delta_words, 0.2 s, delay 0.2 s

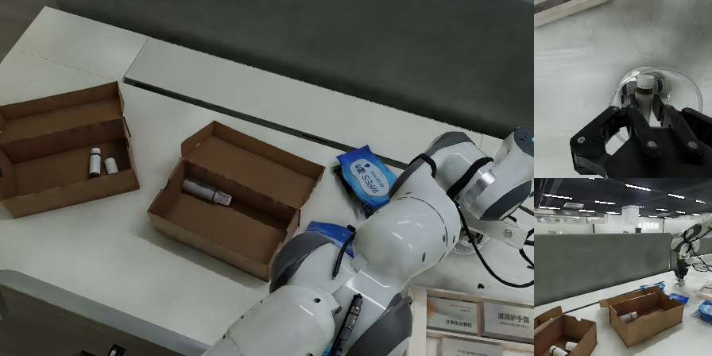R 450 1203 572, -2 100 -1, -89 -1 46, 24. Camera 1253, 0 86 50, 100 0 0

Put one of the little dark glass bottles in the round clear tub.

R right 6 down 4 away 3 tipaway 1 tipright 1 close 24
